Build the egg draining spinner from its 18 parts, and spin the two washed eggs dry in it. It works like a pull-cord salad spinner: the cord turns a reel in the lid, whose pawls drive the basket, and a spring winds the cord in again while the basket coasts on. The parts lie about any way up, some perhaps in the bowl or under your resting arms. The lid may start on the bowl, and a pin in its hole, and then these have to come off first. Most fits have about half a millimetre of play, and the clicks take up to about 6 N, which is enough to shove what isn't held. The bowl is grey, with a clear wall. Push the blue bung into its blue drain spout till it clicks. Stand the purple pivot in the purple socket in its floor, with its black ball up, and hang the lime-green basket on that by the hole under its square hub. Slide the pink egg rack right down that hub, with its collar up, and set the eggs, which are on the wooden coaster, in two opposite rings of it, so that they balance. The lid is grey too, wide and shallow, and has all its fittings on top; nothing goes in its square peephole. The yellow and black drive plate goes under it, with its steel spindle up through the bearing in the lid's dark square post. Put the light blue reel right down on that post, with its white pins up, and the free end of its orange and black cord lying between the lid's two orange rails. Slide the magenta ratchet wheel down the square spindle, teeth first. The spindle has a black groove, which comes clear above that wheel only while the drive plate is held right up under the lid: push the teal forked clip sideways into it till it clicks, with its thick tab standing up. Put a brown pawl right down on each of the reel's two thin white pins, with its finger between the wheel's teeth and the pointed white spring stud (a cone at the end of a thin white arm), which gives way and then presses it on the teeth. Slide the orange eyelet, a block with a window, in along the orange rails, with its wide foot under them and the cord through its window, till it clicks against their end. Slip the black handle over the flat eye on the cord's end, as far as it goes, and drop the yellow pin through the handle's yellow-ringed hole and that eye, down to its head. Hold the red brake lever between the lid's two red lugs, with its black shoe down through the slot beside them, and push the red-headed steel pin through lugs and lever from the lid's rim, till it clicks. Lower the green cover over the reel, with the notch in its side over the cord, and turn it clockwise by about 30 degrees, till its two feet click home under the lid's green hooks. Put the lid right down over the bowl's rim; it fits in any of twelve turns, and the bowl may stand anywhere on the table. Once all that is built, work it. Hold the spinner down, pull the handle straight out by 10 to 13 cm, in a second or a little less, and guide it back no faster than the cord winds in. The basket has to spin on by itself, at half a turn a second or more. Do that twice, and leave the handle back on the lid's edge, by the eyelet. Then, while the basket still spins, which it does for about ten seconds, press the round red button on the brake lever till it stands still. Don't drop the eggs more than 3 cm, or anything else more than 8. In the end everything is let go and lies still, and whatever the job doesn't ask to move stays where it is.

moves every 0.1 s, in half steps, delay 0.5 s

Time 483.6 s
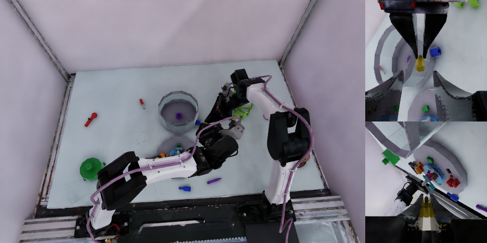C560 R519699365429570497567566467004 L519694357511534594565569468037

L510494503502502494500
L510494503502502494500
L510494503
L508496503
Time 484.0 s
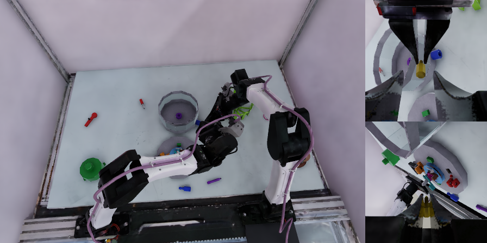C560 R519699365429570497567566467004 L519695359511534594565569468037

L504498500
hold
hold
L498502500500500502463
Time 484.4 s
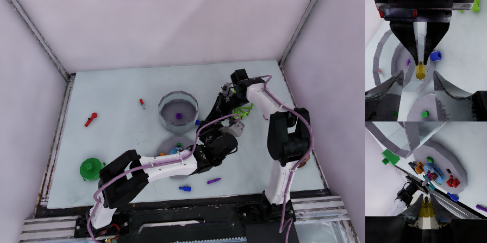C560 R519699365429570497567566467004 L520694359512533594566568468037

L498502500500500502463
L498502500500500502475
L494498500500498502490
L494498500500498502490
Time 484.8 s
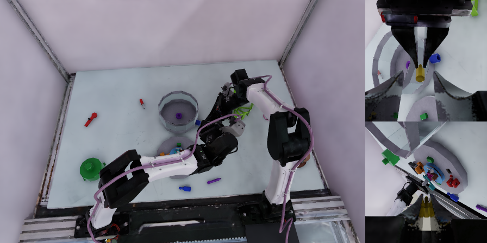C560 R519699365429570497567566467004 L521694359513532594566567468037

L494498500500498502490
L496498500
L496498500
L496498500
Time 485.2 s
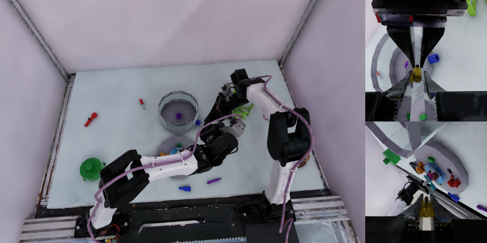C560 R518698365429570497567567467004 L521694359513533594566567467011

L496498500
L496498500
L496498500
L496498500
L496500500
L496500500
L496500500
L496500500
L496500500
L496500500
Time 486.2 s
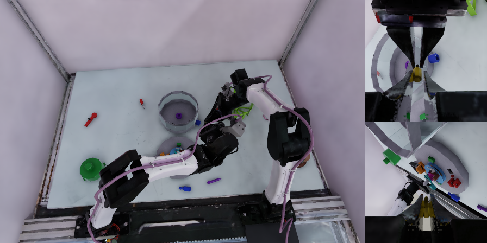C560 R518698365428570497567567467004 L521694359513533593566568467011

L496500500
L496500500
L496500500
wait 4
L496500500
R502500498498500500525
R502502498498500500525 L496500500
R502502500498500500522
R498496502 L506502500
R496496504 L512502499498506496490
R494494504 L512502499498506496490
R494494504 L512502499498506496490
R494494504 L512502499498506496490
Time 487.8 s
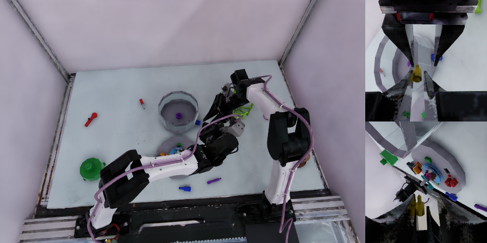C560 R519699364430572497569565468027 L520694359510532594565569469011

R494492504 L512500499498506496490
R494492504 L512500501500506496490
R496492504 L508498501
R498492504 L504498500
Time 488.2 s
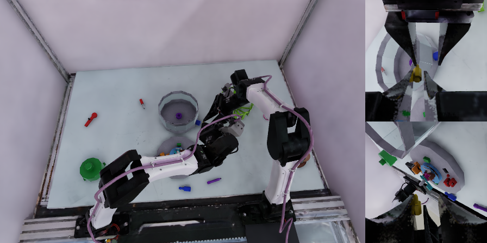C560 R519700364431572496569565467028 L519694359509532594565570470011

R498494504
R498496504
R498496504
R500498504
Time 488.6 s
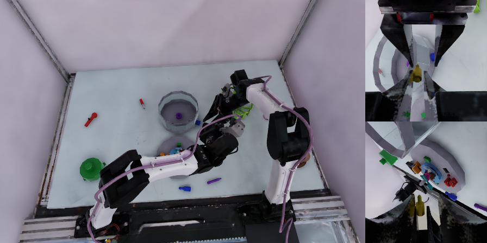C560 R519700364430571496568565467028 L520694359512533594565569468011

R500498504
hold
hold
hold
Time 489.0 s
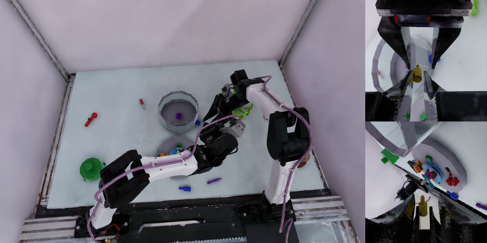C560 R519699364429571495568566466028 L521694359513532594566568468011

hold
hold
hold
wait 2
R502498500
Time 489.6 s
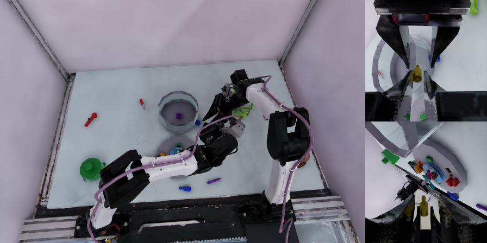C560 R519699364429570496567566467028 L521694359513532594565568468011

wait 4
L479502490488500499490
L459506481476500498490
L436510469460500497490
L427514462450502494490
L421524454442502495490
L418542443436504497490
R508496501 L419552437432506500490
R516490501 L417558433430506500490
R524480500 L417554431430506500490
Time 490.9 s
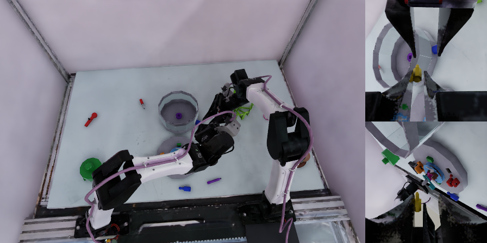C560 R519699365429570496567566467028 L515693357512540591566565463011

R534472499 L419550429430506498490
R541466495 L420546425430506498490
R543462491 L420542423430508496490
R529472488 L420540421430508496490
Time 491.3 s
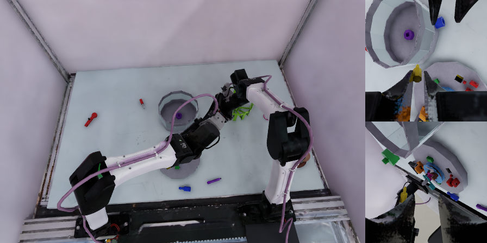C560 R519699365429570496567566467028 L502693353513560579568552449011

R517482483 L422538419430508496490
R505492482 L449532432446508498490
R501494486 L455532434448510500490
R501494488 L461530437450512498490
